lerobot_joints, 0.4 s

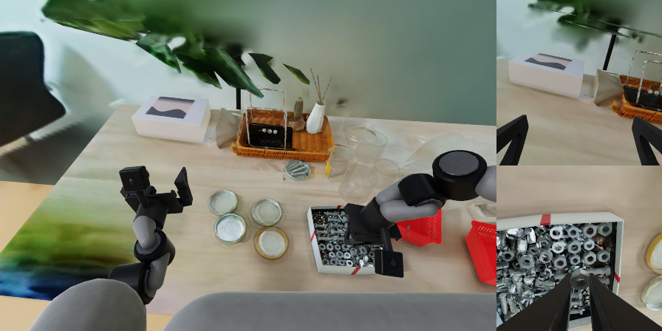R joints -28 80 -51 -130 -56 -42 -47, 331 -179 98, 1 19 -98, 5 98 19, 15. L joints 48 20 15 -148 23 8 -3, 449 250 186, 100 0 0, 0 -99 15, 89. Torso joints 614. Base. Camera 66 60 614, 69 -1 -72, 0 -100 1
{"right_j1.pos": -28.4, "right_j2.pos": 80.2, "right_j3.pos": -50.6, "right_j4.pos": -129.8, "right_j5.pos": -55.5, "right_j6.pos": -41.7, "right_j7.pos": -47.1, "right_grip.pos": 17, "left_j1.pos": 48.3, "left_j2.pos": 19.9, "left_j3.pos": 15.0, "left_j4.pos": -148.2, "left_j5.pos": 23.0, "left_j6.pos": 8.1, "left_j7.pos": -3.5, "left_grip.pos": 99, "t1.pos": 614.2, "forward.pos": 0.0, "left.pos": 0.0, "turn_left.pos": 0.0}

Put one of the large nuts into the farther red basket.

{"right_j1.pos": -28.7, "right_j2.pos": 92.7, "right_j3.pos": -52.1, "right_j4.pos": -126.8, "right_j5.pos": -44.1, "right_j6.pos": -30.7, "right_j7.pos": -43.0, "right_grip.pos": 10, "left_j1.pos": 48.3, "left_j2.pos": 19.9, "left_j3.pos": 15.0, "left_j4.pos": -148.2, "left_j5.pos": 23.0, "left_j6.pos": 8.1, "left_j7.pos": -3.5, "left_grip.pos": 99, "t1.pos": 614.2, "forward.pos": -0.1, "left.pos": 0.1, "turn_left.pos": 0.0}
